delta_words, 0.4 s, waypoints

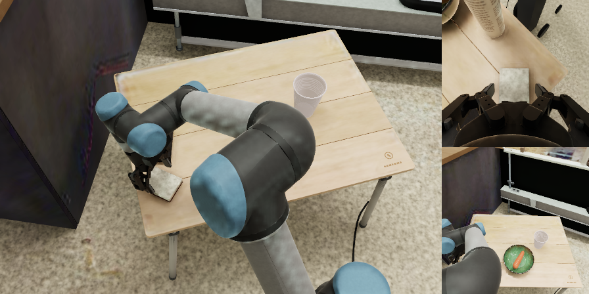R -171 1121 616, 30 94 -16, -45 0 -89, 85. Camera 1171, 0 84 54, 100 0 0

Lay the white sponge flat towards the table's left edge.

R up 29 away 1 tipaway 0 open 1
